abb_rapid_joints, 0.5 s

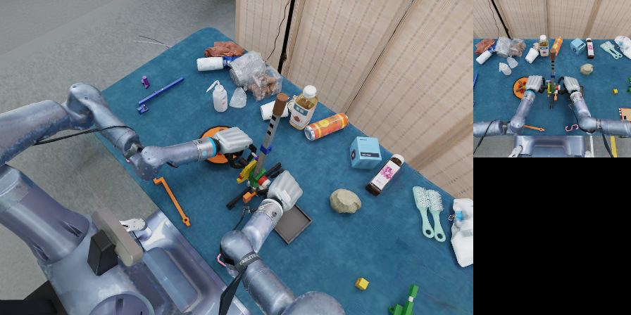R joints 61 -89 21 -97 -11 61 -32, 455 -57 95, 0 71 -70, 100 -1 -1, 51, tips -10 91 124, -22 133 145, -24 79 88, -41 80 80, -57 82 66. L joints -55 -104 -40 -96 10 67 71, 456 36 89, 1 -51 -86, 100 -5 4, 21, tips -1 98 117, 19 117 148, 19 78 80, 37 82 73, 54 83 64. Camera 181 -221 850, 32 34 -89, 73 -68 0
T_ROB_R: MoveAbsJ [60.9,-89.3,21.4,-97.4,-10.8,60.6,-32.3], vmax, fine, tool0;
T_ROB_R: g_MoveTo 50.9;
T_ROB_R: Set_thumb [-9.8,91.1,124.3];
T_ROB_R: Set_index [-21.9,133.0,145.1];
T_ROB_R: Set_middle [-23.6,78.7,88.1];
T_ROB_R: Set_ring [-41.3,80.4,79.5];
T_ROB_R: Set_little [-56.7,82.5,65.6];
T_ROB_L: MoveAbsJ [-54.6,-104.1,-40.2,-95.7,10.4,67.0,71.1], vmax, fine, tool0;
T_ROB_L: g_MoveTo 21.0;
T_ROB_L: Set_thumb [-0.5,98.3,117.1];
T_ROB_L: Set_index [19.2,117.4,147.5];
T_ROB_L: Set_middle [18.9,77.8,80.2];
T_ROB_L: Set_ring [36.8,81.5,73.4];
T_ROB_L: Set_little [54.2,82.6,64.4];

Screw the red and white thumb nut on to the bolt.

T_ROB_R: MoveAbsJ [53.7,-103.0,14.1,-89.0,-37.4,75.6,-25.9], vmax, fine, tool0;
T_ROB_R: g_MoveTo 25.8;
T_ROB_R: Set_thumb [-8.2,94.8,117.7];
T_ROB_R: Set_index [-21.6,122.4,143.2];
T_ROB_R: Set_ring [-41.2,80.4,79.4];
T_ROB_L: g_MoveTo 0.0;
T_ROB_L: Set_thumb [-0.4,98.2,117.4];
T_ROB_L: Set_index [19.2,117.2,147.5];
